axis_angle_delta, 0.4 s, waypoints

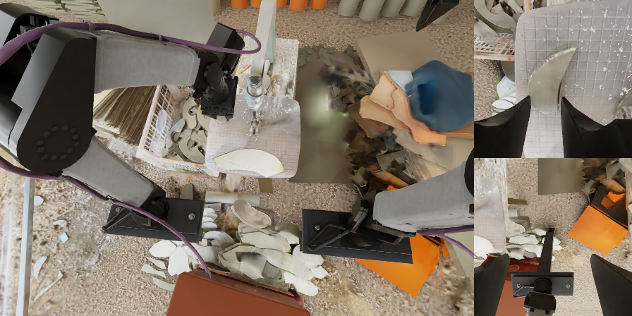R 272 -274 817, 46 2 -89, -2 -100 -3, 85. L 277 104 528, 39 -3 -92, -6 -100 0, 31. Camera -75 0 1073, 38 9 -92, 9 -99 -5

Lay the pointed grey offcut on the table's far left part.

right position: 0.0 0.0 0.0; rotation: 0.22 -0.72 -0.66 0.3; gripper: 8.6
left position: 0.0 0.0 -0.1; rotation: 0.47 0.88 0.10 0.3; gripper: 2.6
